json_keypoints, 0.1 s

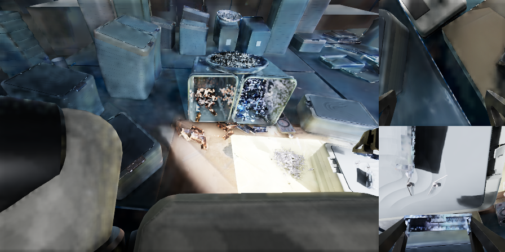R 301 -498 141, 31 -17 -94, 49 87 0, 59. L 194 480 302, -21 -31 -93, -82 58 0, 89. Base. Camera 64 61 531, 68 0 -73, -1 -100 -1
{"right": {"points": [264.2, -477.6, 253.3, 282.0, -532.8, 141.0, 320.7, -463.7, 141.2]}, "left": {"points": [219.0, 516.5, 413.0, 149.1, 511.2, 301.4, 238.5, 448.4, 301.8]}, "base": [0.0, 0.0, 0.000]}

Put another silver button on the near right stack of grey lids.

{"right": {"points": [245.3, -495.5, 252.7, 261.2, -549.5, 140.4, 301.5, -486.9, 140.7]}, "left": {"points": [219.0, 516.6, 412.9, 149.2, 511.2, 301.2, 238.6, 448.4, 301.7]}}
